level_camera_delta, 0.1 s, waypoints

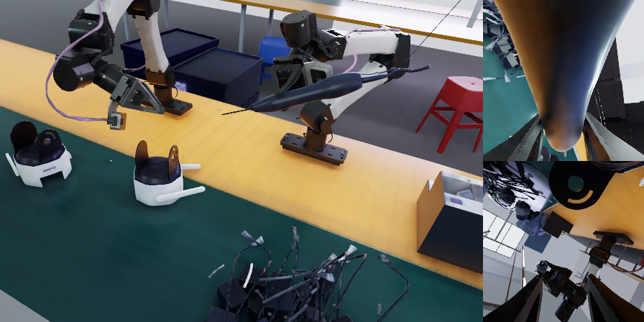R -172 368 701, 87 42 -25, 1 49 87, 40. L 108 300 653, -32 24 -92, -37 -92 -12, 35. Camera 580, 4 58 81, 100 -7 0

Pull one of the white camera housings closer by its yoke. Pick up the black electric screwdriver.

R491513510486484538500 L519504498499497495465
